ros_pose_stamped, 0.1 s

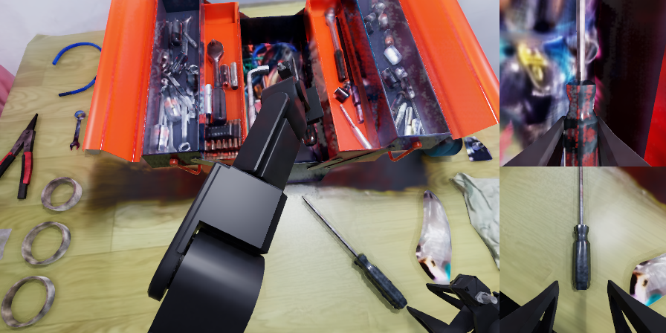R 245 -197 104, 40 32 -86, 63 -78 0, 51. L 629 -40 68, 33 -43 -84, 8 -87 48, 30. Camera 289 93 556, 40 0 -92, 1 -100 0
right_pose: {position: {x: 0.2446, y: -0.1973, z: 0.1037}, orientation: {x: -0.909, y: -0.321, z: -0.251, w: 0.088}}
right_gripper: {position: 0.0512}
left_pose: {position: {x: 0.6285, y: -0.0397, z: 0.0685}, orientation: {x: 0.955, y: 0.080, z: 0.154, w: 0.239}}
left_gripper: {position: 0.0304}

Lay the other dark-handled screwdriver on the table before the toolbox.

right_pose: {position: {x: 0.2445, y: -0.1972, z: 0.1036}, orientation: {x: -0.909, y: -0.321, z: -0.251, w: 0.088}}
right_gripper: {position: 0.0521}
left_pose: {position: {x: 0.6238, y: -0.0287, z: 0.0921}, orientation: {x: 0.953, y: 0.080, z: 0.166, w: 0.239}}
left_gripper: {position: 0.0204}
